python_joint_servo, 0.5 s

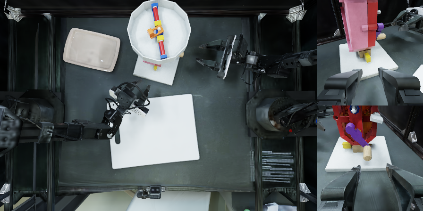R joints -63 15 63 -48 -71 8, 228 -170 91, 25 95 -20, 97 -26 0, 41. L joints -10 21 38 -80 -61 33, 114 42 76, 76 -54 -36, -57 -82 1, 29. Camera 15 -8 701, 3 -1 -100, 0 -100 1
right.servo_j([-1.095, 0.262, 1.100, -0.844, -1.247, 0.145])
right.gripper.move(0.041)
left.servo_j([-0.166, 0.359, 0.662, -1.395, -1.064, 0.576])
left.gripper.move(0.029)

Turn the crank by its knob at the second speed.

right.servo_j([-1.129, 0.209, 1.133, -0.900, -1.239, 0.181])
right.gripper.move(0.042)
left.servo_j([-0.167, 0.356, 0.663, -1.394, -1.069, 0.576])
left.gripper.move(0.030)
